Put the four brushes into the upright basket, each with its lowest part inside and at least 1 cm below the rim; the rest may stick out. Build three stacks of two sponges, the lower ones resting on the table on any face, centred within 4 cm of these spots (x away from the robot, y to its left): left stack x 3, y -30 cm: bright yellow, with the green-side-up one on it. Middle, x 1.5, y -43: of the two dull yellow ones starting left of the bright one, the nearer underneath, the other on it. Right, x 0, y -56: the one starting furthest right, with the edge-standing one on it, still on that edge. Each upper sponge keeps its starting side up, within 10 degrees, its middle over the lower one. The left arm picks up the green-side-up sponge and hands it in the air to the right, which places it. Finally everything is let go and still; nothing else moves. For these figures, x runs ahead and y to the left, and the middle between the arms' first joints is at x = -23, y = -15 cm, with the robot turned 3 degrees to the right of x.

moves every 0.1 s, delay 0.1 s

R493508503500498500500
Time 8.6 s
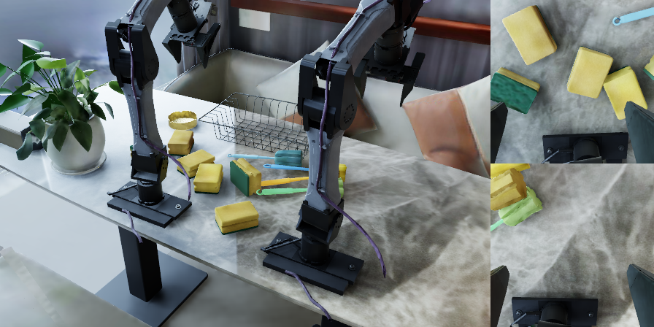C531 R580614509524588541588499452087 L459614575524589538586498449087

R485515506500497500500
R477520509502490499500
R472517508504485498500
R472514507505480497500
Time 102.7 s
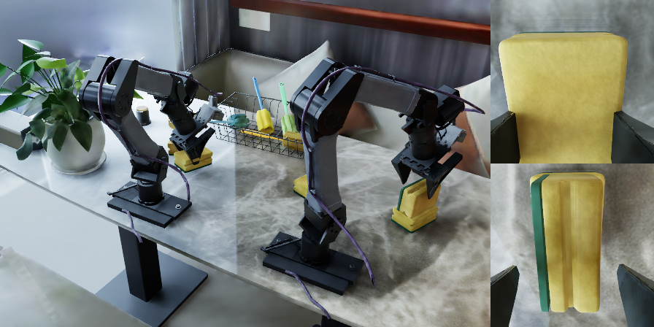C531 R604660488538590522555497417072 L458675553535591523558499418056

R508459484501511498500 L521452499
R515478475501515499500 L529464494501500499490
R519493470500516500500 L534474491
R516503471500513501500 L535485488499497500490
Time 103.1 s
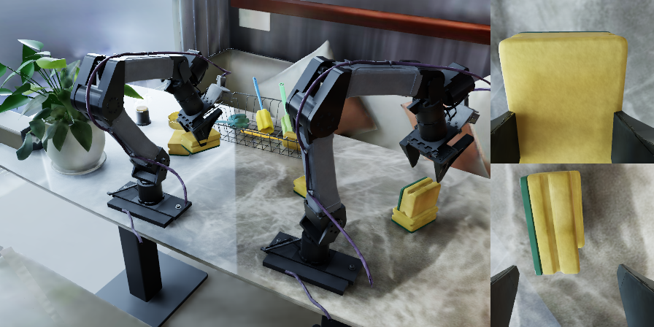C531 R608650482543588519545498411072 L468661552538589524552501415056

R515505475499511501500 L535491486498495500490
R513506481499508502500 L536494487499495500490
R513507484499506502500 L538494488500495500490
R512507487499504501500 L540495490500495500490
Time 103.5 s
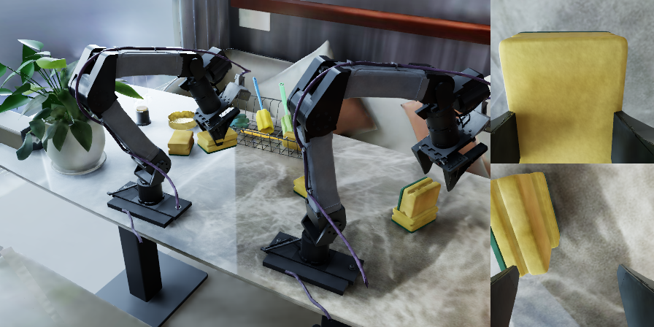C531 R611650475544588515535498406072 L480659545538590522549500413056

R511506488 L540496490500495499490
R508506492 L540498490501495499490
R505506496 L541498489501495499490
R504506498 L541498489501496499490
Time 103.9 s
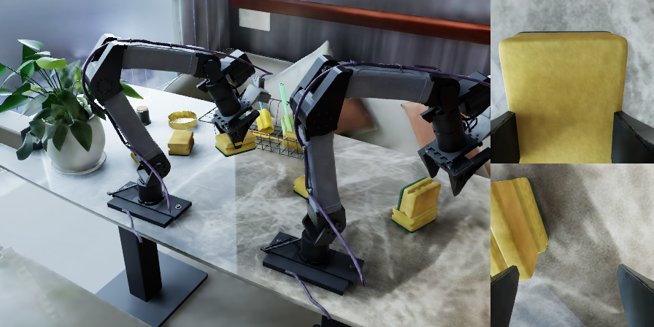C531 R612650472546588513533497405072 L493659540538590521548500412056

R504506499 L542498489501496499490
R504506499 L542498489501497499490
R504506499 L543498489
R503504498 L543499488501498499490
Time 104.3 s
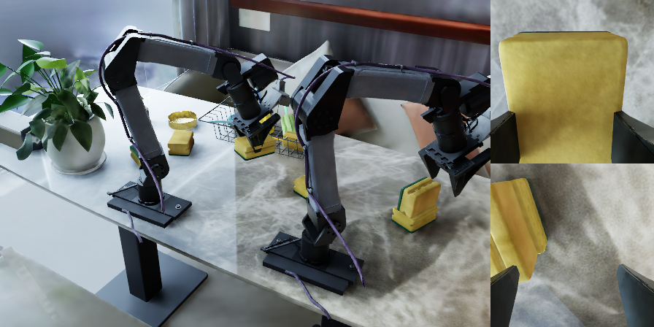C531 R613651472545589513533497406072 L506659535538590521547501412056

R502501499 L543499488
L544500487501498499490
L544500487501498499490
L543501487501499499490
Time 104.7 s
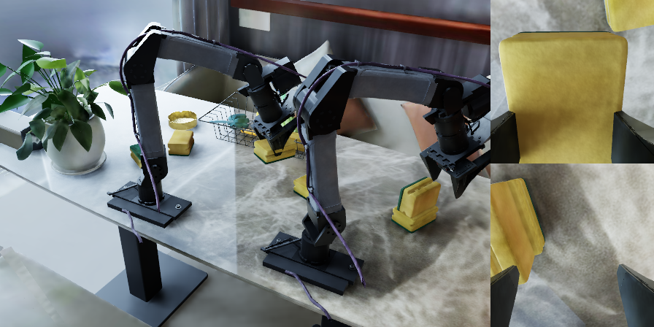C531 R613651472544589512533497406072 L519658529538590521546501411056

L542501487
L542502486501499500490
L541503485501500500490
L540504485
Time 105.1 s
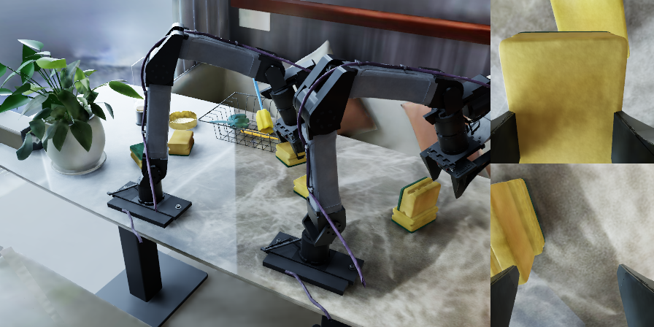C531 R613651472544589512533497406072 L534658524540589520544500410056

L540504485501500501490
L541505485
L541507485501500501490
L540510485
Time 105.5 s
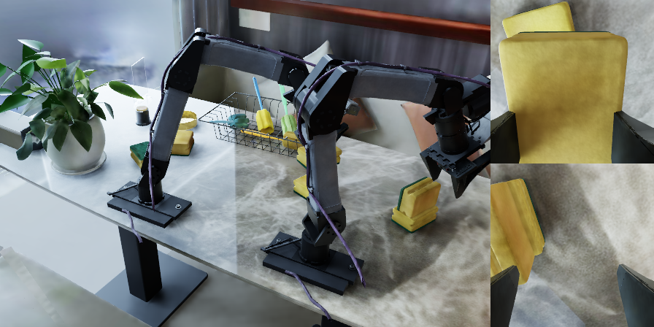C531 R613651472544589512533497406072 L547658519540589519542501409056

L540513485501500501490
L539518485
L537523485501500501490
L533530487
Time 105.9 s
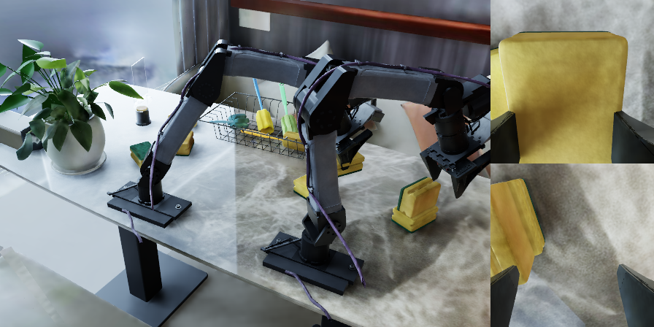C531 R613651472544589512533497406072 L560661513541589518540500409056

L530534488501500502490
L524538491
L518539493
L512531495
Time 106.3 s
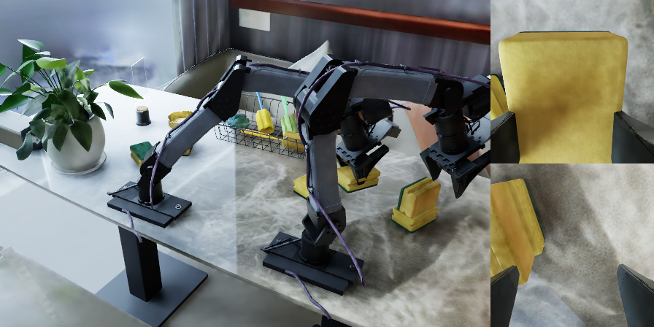C531 R613651472544589512533497406072 L568671510540590518539501408056

L510526497
L509523497
L507523498
L503527498
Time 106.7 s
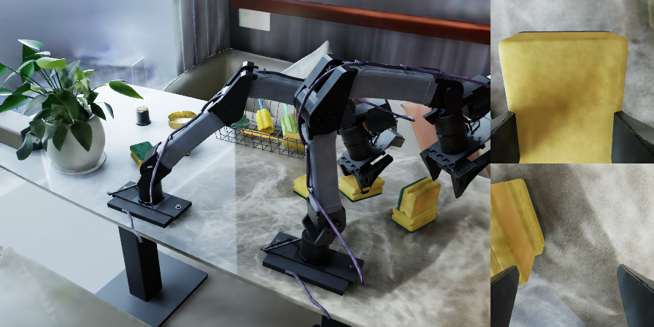C531 R613651472544589513533497406072 L571674509542589518539500408056

L500530499501499503490
L498531499501499504490
L495530499501499504490
L495530499501499504490
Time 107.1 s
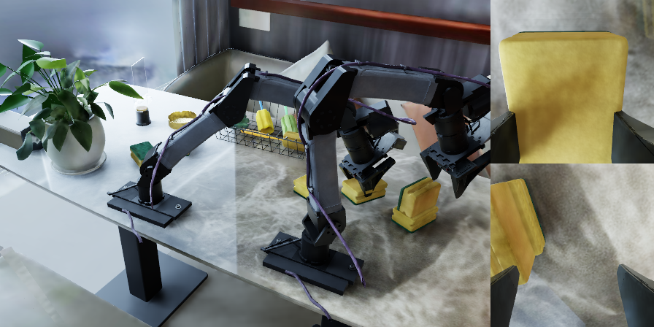C531 R613651472544589513533497406072 L573677509544588518539499408056

L494530499501499505490
L496527499501499504490
L496525499501499504490
L495525499501499505490
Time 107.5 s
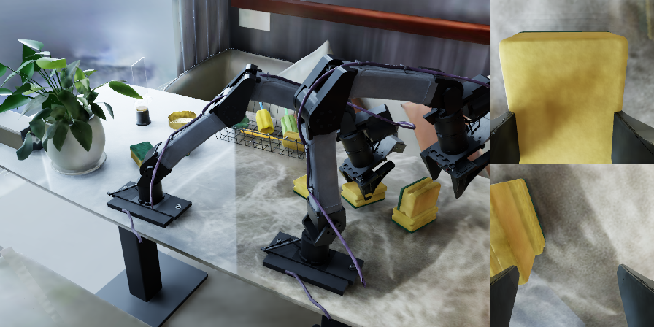C531 R613651472544589513533497406072 L573679509544588518539499408056

L494524499501499505532
L495523499501499504532
L495521499501499504521
L494521499501499504500
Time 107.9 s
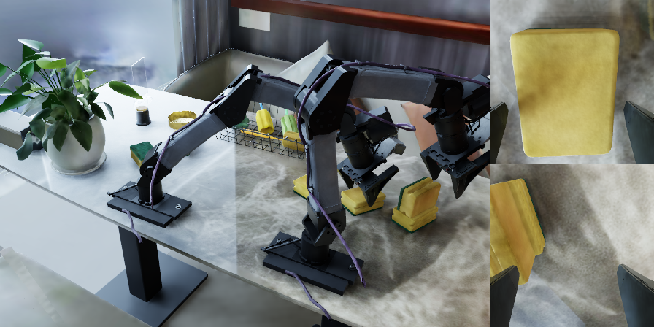C531 R613651472544589513533497406072 L573680509543589518540499408086

L495518499501499504500
L497513500
L499505500
hold
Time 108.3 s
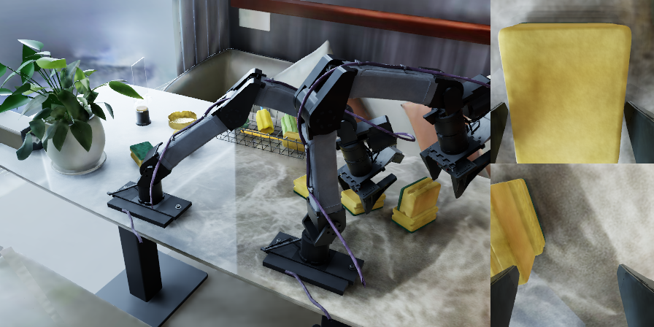C531 R613651472544589513533497406072 L571685509539590519540502408086

hold
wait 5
L498488499
L496478498
L494461497
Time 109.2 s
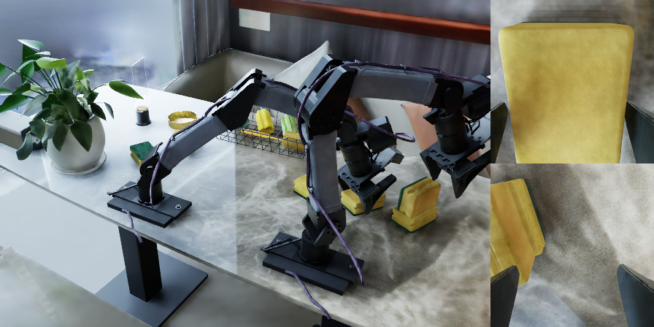C531 R613651472544589513533497406072 L570685509537591519540503409086

L498444497500499496500
L497433500500497492500
L490430504500495489500
L479438509500492489500
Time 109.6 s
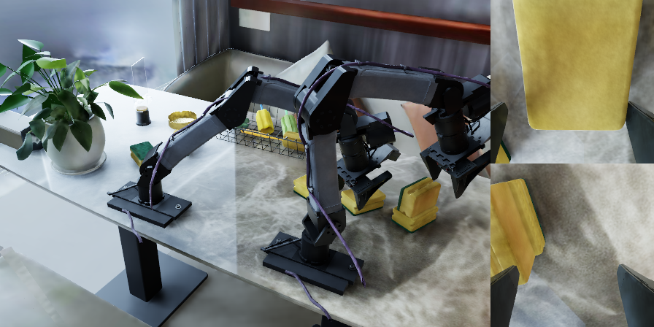C531 R613651472544589513533497406072 L565676508534592520542505409086

L468452513501490491500
L464468516501488493500
L462478517502486495500
L462481518502484494500
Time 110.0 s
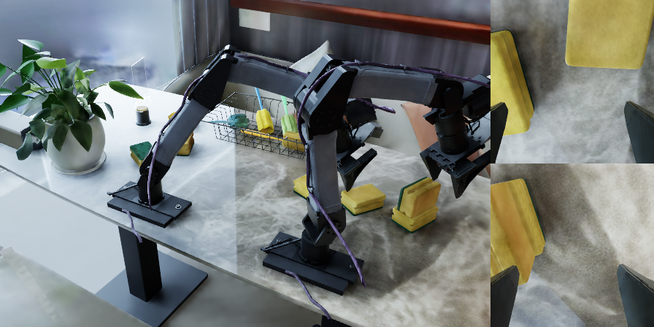C531 R613651472544589513533497406072 L553668510536590525550504413086

L463481519502482492500
L463480520503480492500
L463481522503479492500
L464484522504479492500
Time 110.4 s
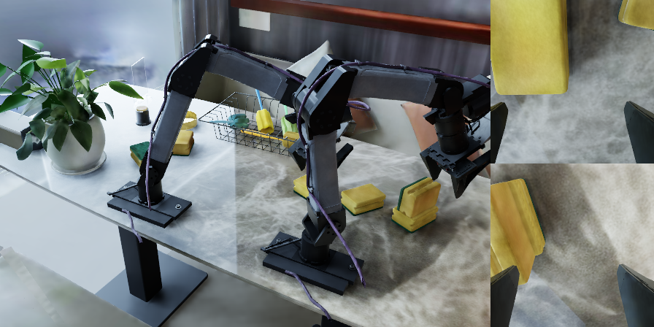C531 R613651472544589513533497406072 L539667514534588534564505423086

L463486523504479492500
L463487523504478492500
L464487523504478491500
L464487524504478492500
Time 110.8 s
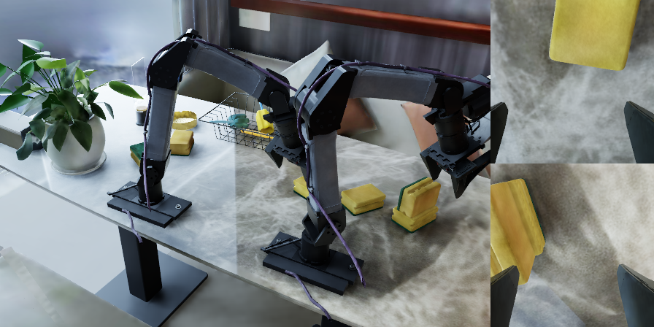C531 R613651472544589513533497406072 L525667518529585543577506436086

L463488524505478492500
L461490524505478493500
L459491524505478494500
L459492524505478494500
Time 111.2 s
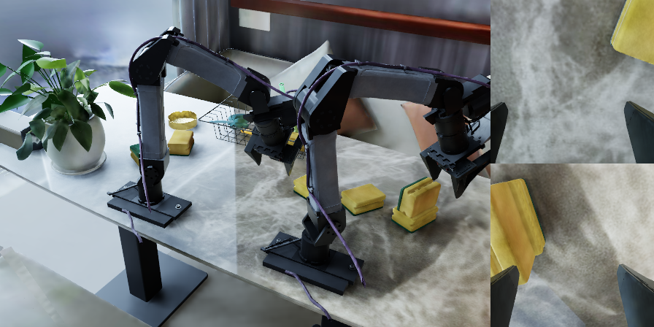C531 R613651472544589513533497406072 L512666523523582552588505453086

L459492523506478494500
L459493522506478495500
L460493522506478495500
L461493522506478494500
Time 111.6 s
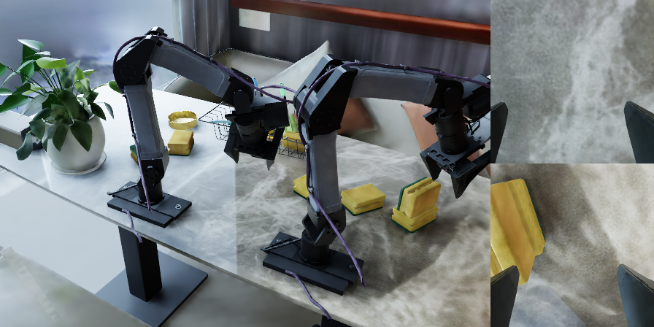C531 R613651472544589513533497406072 L499667527513579560596506471086

L460493522506479494500
L460494522506479495500
L459495521506479496500
L459496520506479496500
